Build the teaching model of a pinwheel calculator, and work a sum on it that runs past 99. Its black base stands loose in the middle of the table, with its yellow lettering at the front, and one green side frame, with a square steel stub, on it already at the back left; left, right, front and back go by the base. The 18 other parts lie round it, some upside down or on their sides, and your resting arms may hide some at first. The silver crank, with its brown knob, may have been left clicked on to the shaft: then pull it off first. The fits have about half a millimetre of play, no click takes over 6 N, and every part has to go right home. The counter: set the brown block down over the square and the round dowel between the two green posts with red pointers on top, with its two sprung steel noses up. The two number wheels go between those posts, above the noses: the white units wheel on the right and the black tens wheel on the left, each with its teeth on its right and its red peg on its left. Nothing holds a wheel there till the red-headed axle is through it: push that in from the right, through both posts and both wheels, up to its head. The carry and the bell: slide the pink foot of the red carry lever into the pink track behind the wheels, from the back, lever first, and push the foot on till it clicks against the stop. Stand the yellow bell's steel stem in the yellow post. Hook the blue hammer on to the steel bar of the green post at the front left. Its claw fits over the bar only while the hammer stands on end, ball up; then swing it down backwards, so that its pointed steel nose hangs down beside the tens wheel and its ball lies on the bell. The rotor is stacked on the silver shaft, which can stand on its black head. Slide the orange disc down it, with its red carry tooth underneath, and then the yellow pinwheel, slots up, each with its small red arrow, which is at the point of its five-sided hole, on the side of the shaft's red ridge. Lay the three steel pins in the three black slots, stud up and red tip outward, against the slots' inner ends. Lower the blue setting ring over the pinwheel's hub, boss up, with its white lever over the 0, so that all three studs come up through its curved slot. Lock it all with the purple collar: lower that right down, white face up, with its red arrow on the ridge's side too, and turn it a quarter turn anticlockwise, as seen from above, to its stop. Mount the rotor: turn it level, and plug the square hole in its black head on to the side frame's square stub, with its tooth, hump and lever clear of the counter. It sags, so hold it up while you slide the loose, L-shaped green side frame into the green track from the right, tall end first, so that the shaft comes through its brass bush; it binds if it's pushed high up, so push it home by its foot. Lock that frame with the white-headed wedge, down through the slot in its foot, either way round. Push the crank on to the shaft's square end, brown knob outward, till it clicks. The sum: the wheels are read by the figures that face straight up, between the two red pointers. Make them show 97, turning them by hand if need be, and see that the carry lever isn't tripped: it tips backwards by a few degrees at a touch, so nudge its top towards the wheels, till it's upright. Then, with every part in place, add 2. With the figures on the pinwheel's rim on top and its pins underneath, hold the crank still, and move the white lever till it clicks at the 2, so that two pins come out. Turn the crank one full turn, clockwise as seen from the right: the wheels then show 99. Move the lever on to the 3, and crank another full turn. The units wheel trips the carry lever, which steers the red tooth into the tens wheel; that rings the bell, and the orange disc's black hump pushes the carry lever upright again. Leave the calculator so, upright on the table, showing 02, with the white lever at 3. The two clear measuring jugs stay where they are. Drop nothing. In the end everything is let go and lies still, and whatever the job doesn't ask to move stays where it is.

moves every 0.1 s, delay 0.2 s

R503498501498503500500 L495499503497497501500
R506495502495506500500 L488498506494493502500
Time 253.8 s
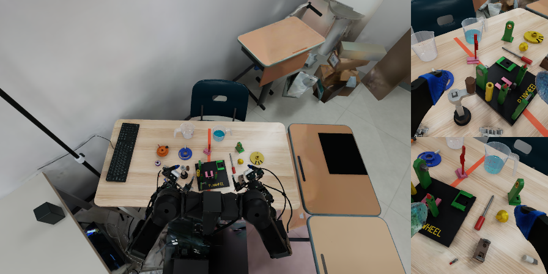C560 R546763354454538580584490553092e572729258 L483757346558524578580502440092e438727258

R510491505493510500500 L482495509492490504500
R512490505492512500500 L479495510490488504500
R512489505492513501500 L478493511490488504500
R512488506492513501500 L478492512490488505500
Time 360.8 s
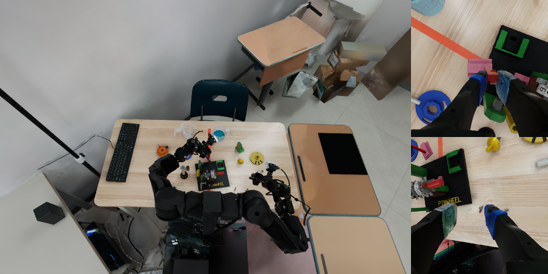C560 R565766347466575557590543496028e584719262 L512778379546586524544501410010e447727333

L500496480500517499492
L501497488500510499492
L501503493500505499492
L502508495500504499492
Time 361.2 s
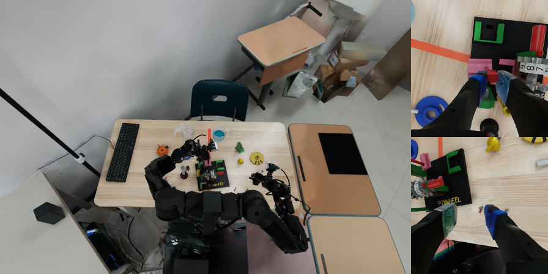C560 R565766347466575557590543496028e584719262 L510776369550586512521501402010e444726332

L500511495500504500492
L499511495
L500506497
L500506498
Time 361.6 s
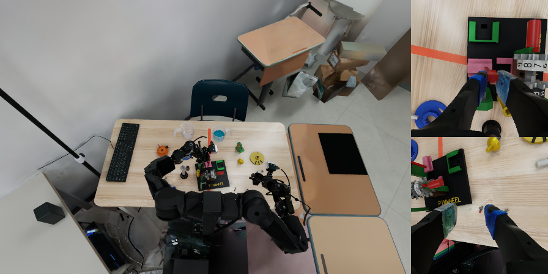C560 R565766347466575557590543496028e584719262 L510779368551586510516502401010e443726332

L500507500
L501509499
L502508498
L502506498
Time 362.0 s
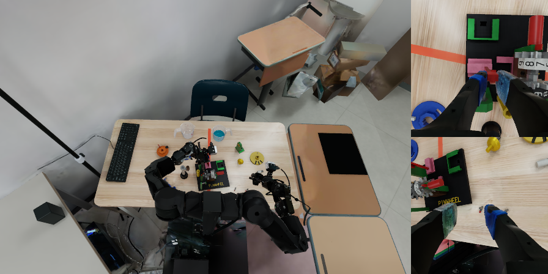C560 R565766347466575557590543496028e584719262 L509781367551586510516502401010e443727331

L501503499
hold
hold
hold
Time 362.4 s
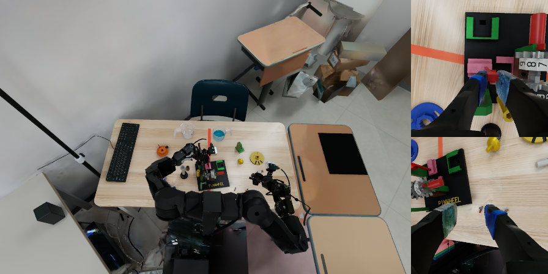C560 R565766347466575557590543496028e584719262 L510783367550586510516502401010e444728331

L501503499
L501506498
L500508497
L500508497
L500508498
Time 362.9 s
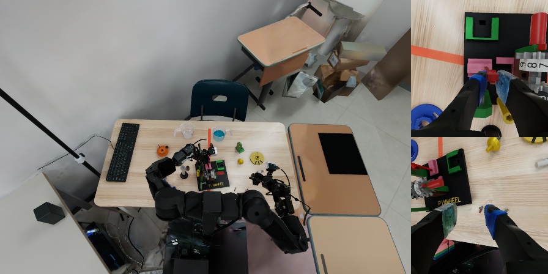C560 R565765347466575557590543496028e584719262 L510784367551586510516502401010e444728331

L500507499
L501505499
L501502499
L500500500
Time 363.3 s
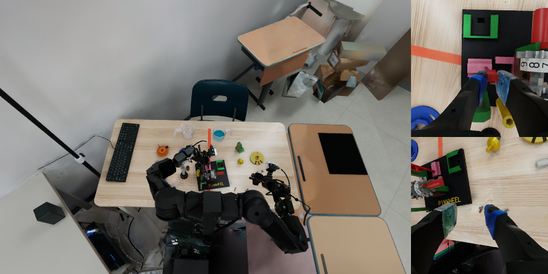C560 R565765347466575557590543496028e584719262 L510787366551585510516502401010e445729330

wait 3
L500501497
L501500494
L501501494
L501500493
L500500493
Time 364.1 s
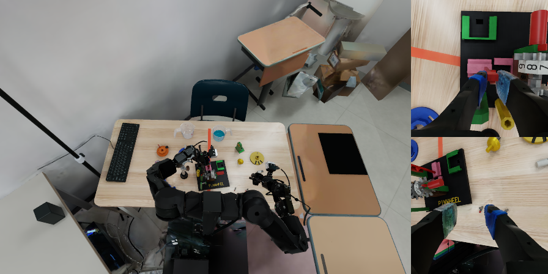C560 R565765347466575557590543496028e584719262 L511787365551585510515502401010e445729330

L500500493
L501501492
L502501489500501499491
L503501489e498507492
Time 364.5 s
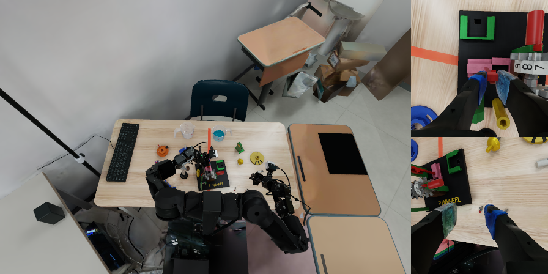C560 R565765347466575557590543496028e584719262 L511787364551585511517503401010e444730329

L503501488500501499491e498507492
L502501489
L502501491
L502501491
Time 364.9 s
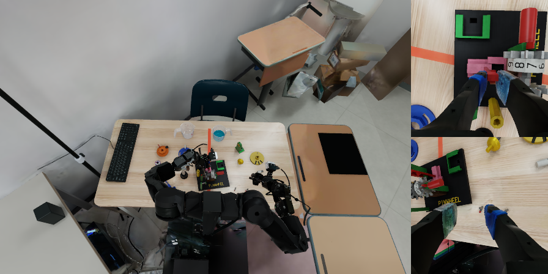C560 R565765347466575557590543496028e584719262 L511787362551585512516504401010e443731327

L502501490
L502501491
L502501491
L502501490
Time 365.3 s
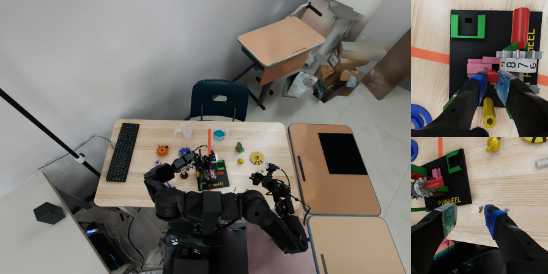C560 R565765347466575557590543496028e584719262 L511787359551585512517504401010e442731326

L503501490
L502501492
L501501495
L501501495
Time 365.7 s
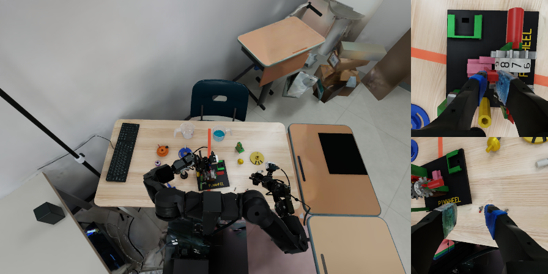C560 R565765347466575557590543496028e584719262 L511787358551585513517505402010e441732325

L502501495
L502501495
L501501496
L500501497
L500501497
L501501497
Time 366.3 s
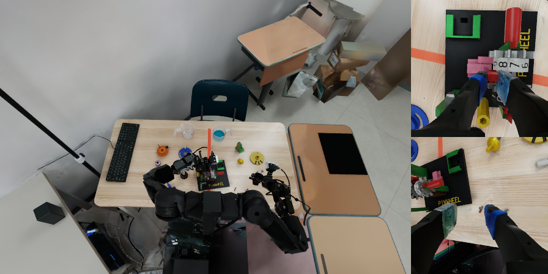C560 R565765347466575557590543496028e584719262 L511787357551585513517505401010e441732325

L501501498
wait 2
L500500500499501500492
L500500501498501500492
hold
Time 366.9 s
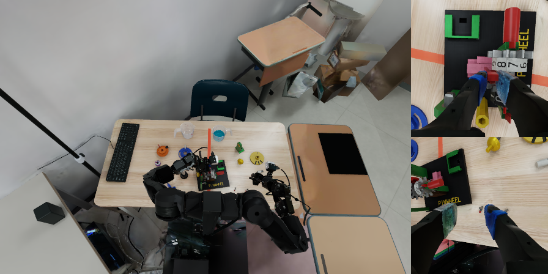C560 R565765347466575557590543496028e584719262 L511787357551585512516504401010e441732325

hold
hold
hold
L501499498
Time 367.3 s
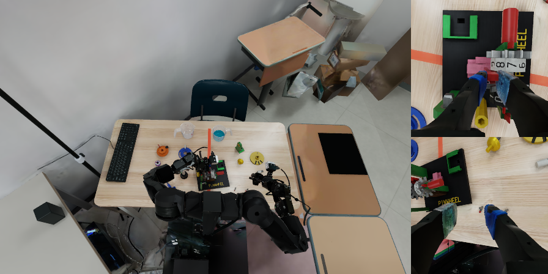C560 R565765347466575557590543496028e584719262 L511787357551585510515503401010e441732325

L501499495
L501500496
L500500497
L500500498
L500500500
hold
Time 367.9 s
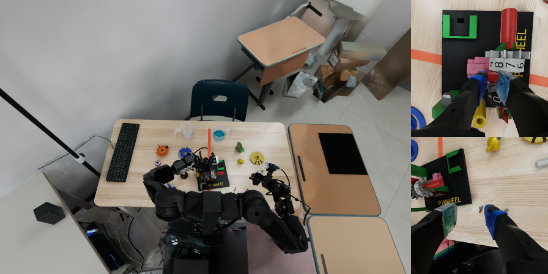C560 R565765347466575557590543496028e584719262 L512787356551585511516503401010e441732325

hold
hold
L501499501
L501499502
L500499502
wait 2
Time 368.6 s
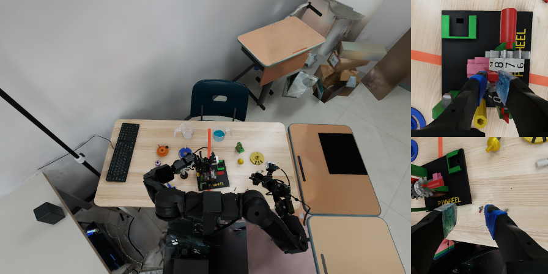C560 R565765347466575557590543496028e584719262 L512787356551585510515503401010e441732325

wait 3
L500499501501499500514
L500499501501499500512
L499500503501499501508
L499499505
L499499504
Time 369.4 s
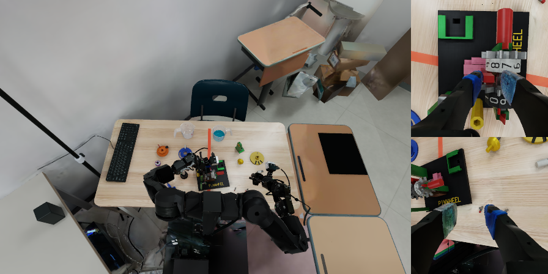C560 R565765347466575557590543496028e584719262 L512787355552585509515501401020e441732325

L498499503
L498499503
hold
hold
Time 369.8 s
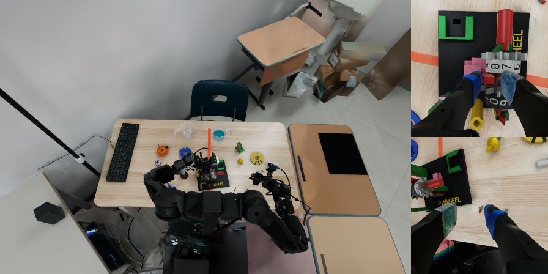C560 R565765347466575557590543496028e584719262 L512787355551585509515501401020e441732325

hold
L494488499
L487476498500501499500
L491481501
L497492502
L501499499
hold
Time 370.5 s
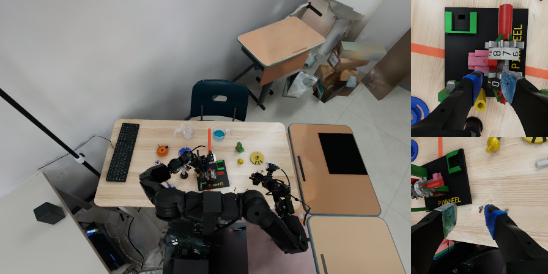C560 R565765347466575557590543496028e584719262 L508782356551585510515502401020e438729324

hold
L497478498500499500512
L493456497500499499512
L487457502505492496507
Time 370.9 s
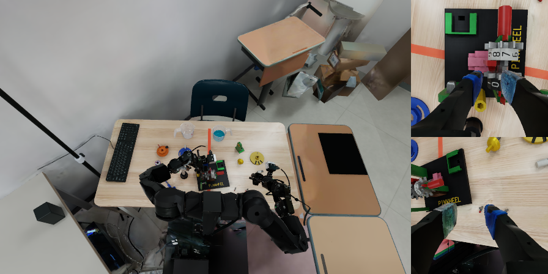C560 R565765347466575557590543496028e584719262 L508780355551586509515501401023e437729324

L482473502507486494500
L479491495505484494500
L478499493505484494500
L478501493505484494500
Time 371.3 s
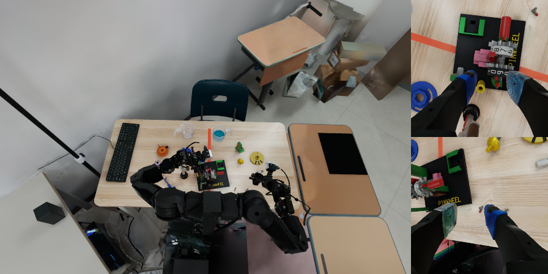C560 R565765347466575557590543496028e584719262 L504767355554581521529505404032e429724320

L478502493505484494500
L479501493505484494500
L478502493504484494500
L478501493504484494500
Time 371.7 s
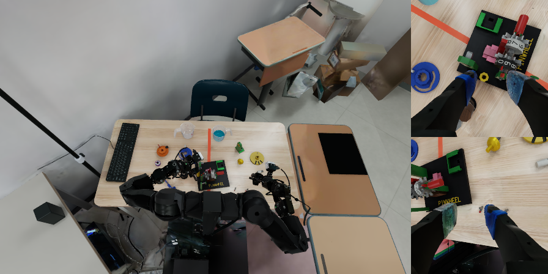C560 R565765347466575557590543496028e584719262 L496767355554574540552509415032e421720308

L477502493504484495500
L478502492505484494500
L478502492505484494500
L478503492503484495500
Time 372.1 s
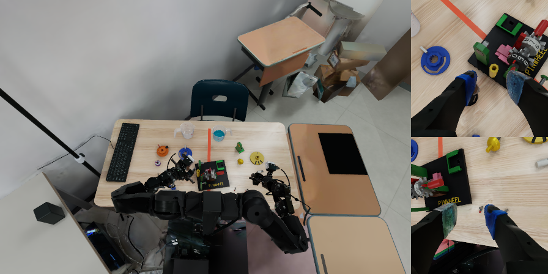C560 R565765347466575557590543496028e584719262 L489766355549565559571509431032e416714300

L478503492503484494500
L478505492504484494500
L478509491503484494500
L482522492502487495500
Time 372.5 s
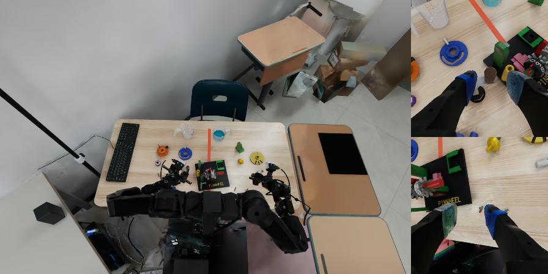C560 R565765347466575557590543496028e584719262 L480765355539554575587506451032e415710295

L485535494501490498500
L489535494500492498500e509526487
L493534496499496499500e511526486
L496536499
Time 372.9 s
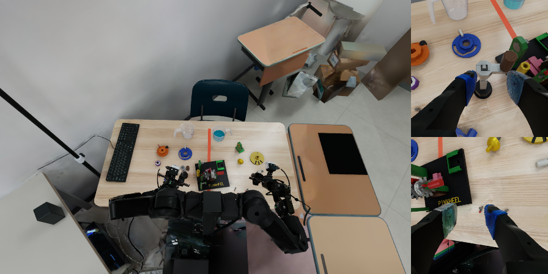C560 R565765347466575557590543496028e584719262 L475771354530548582594502465032e415713293

L497536499
L497524499
L498520499
L499518501
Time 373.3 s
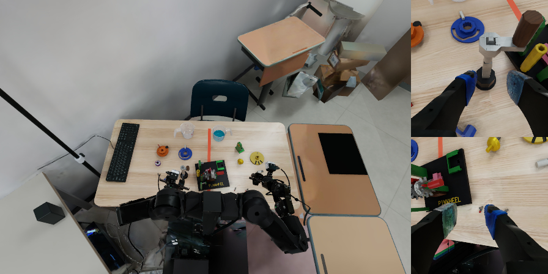C560 R565765347466575557590543496028e584719262 L473786353527549583595501469032e420724289

L500518500
L500515500
L500512501
L500509501
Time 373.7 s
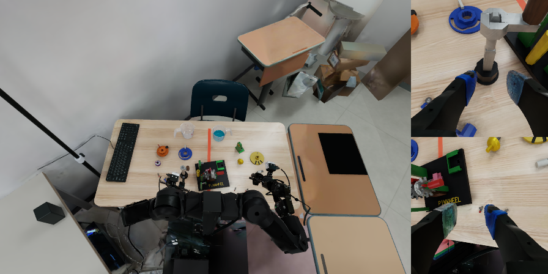C560 R565765347466575557590543496028e584719262 L473793353527549583595501469032e423728289

L499507501
L500507500
L500508500
L500508500
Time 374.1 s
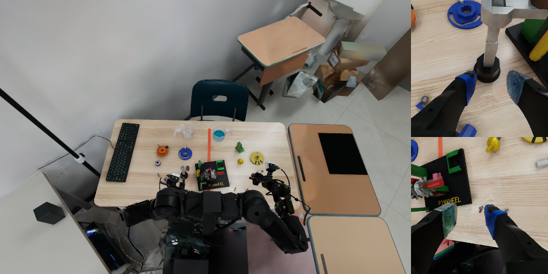C560 R565765347466575557590543496028e584719262 L473796353527549583595501469032e425730289

L500505500
hold
hold
hold
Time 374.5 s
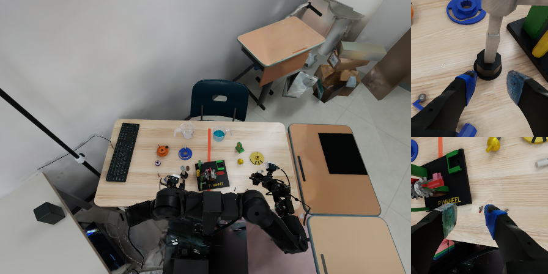C560 R565765347466575557590543496028e584719262 L473799353526550583595501469032e426732289

hold
L501501503
L502503506
L502504507
L502504506
L502504506
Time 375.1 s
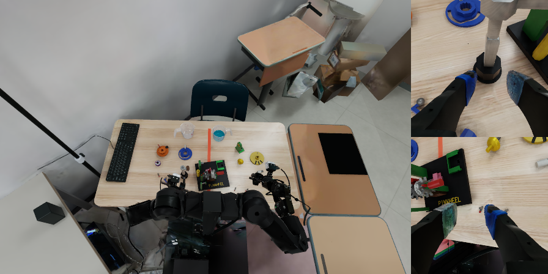C560 R565765347466575557590543496028e584719262 L473799355527549583595501469032e427733289

L502504506
L502504506
L502504506
L502505506
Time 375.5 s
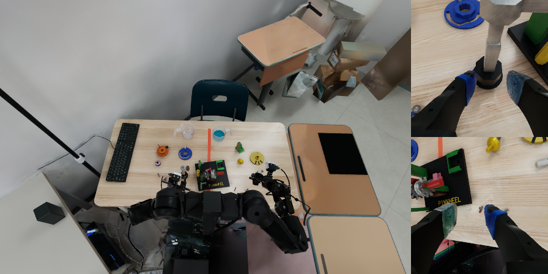C560 R565765347466575557590543496028e584719262 L474800357527549583595501469032e428735291

L501505506
L501505506
L501503505
L502503505
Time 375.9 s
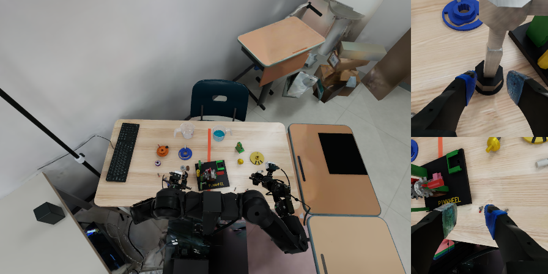C560 R565765347466575557590543496028e584719262 L475802360527549583595501469032e430736292

L502504505
L502505506
L501504505
L500502503
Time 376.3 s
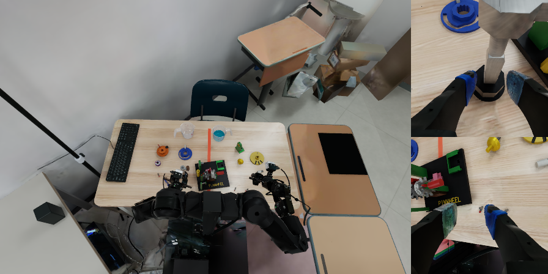C560 R565765347466575557590543496028e584719262 L476803362527549583595501469032e431737293

hold
hold
hold
hold
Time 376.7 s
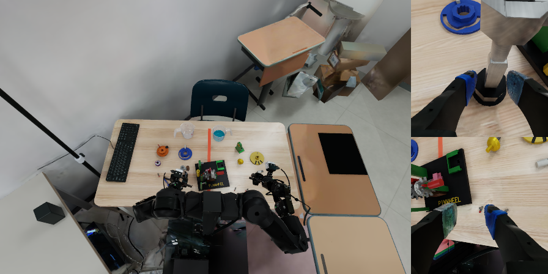C560 R565765347466575557590543496028e584719262 L476804363527549583595501469032e432738294

hold
L500501500501500500468
L500500500501500500468
L500500499500500500483
L500500499500500500487
L500500500500500500487
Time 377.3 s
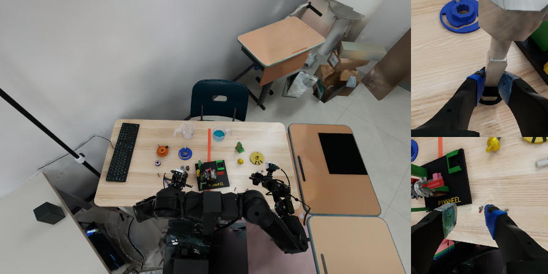C560 R565765347466575557590543496028e584719262 L476804363527549583595501469014e432738294

L500500500500500500487
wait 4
L500486500
L500472500
L503454502503502501490
L505445504505504503490
L511456506508508506490
